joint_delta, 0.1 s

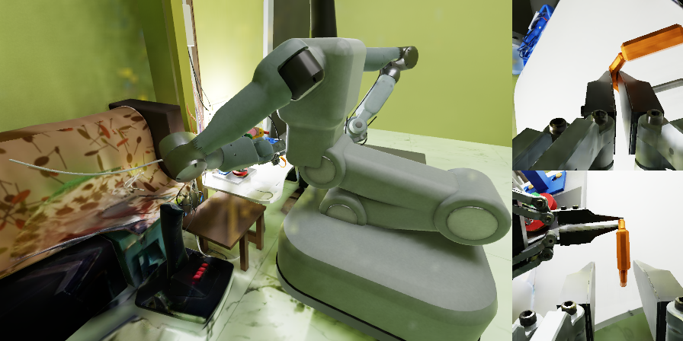R joints 31 -36 -164 134 33 36 28, 147 -207 102, 84 16 -52, -3 -94 -34, 26. L joints 15 -57 77 -115 16 18 2, 220 -202 72, 14 -87 -46, -58 31 -76, 5. Camera -223 800 567, 44 -77 -46, -87 -49 -1

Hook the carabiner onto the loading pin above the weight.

R499480501490494499496499 L500500500500500500500495
